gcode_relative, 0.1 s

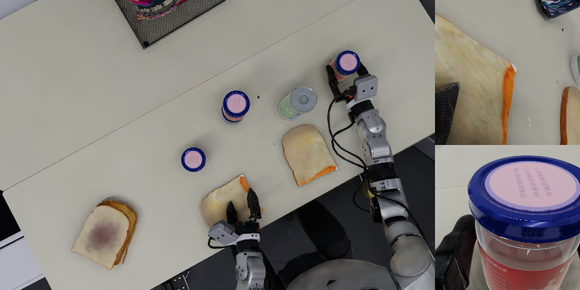R 418 -303 46, 96 -14 -22, -15 -99 0, 59. L 241 76 48, 85 -30 -43, 15 -65 75, 83. Camera 339 91 986, 5 -2 -100, -45 -90 0

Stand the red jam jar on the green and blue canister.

T1 G91 G1 X0.0 Y-0.7 Z0.0 A0.0 B0.0 C0.0 S18.1
T2 G91 G1 X-12.6 Y5.8 Z0.5 A0.0 B0.0 C0.0 S83.4
